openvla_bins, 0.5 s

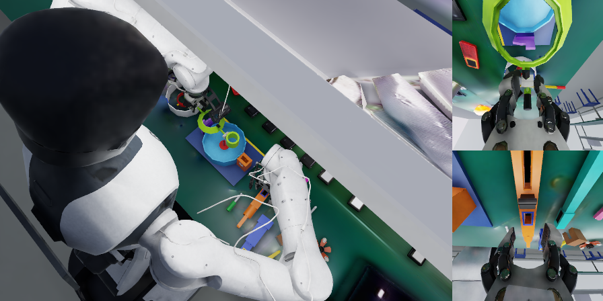R 139 152 1092, -8 45 89, 78 59 -23, 56. L -104 -159 1078, -7 28 96, -72 65 -24, 25. Camera 1131, 0 -35 -94

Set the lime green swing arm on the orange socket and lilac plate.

128 128 128 128 128 128 118 151 151 154 128 128 126 0
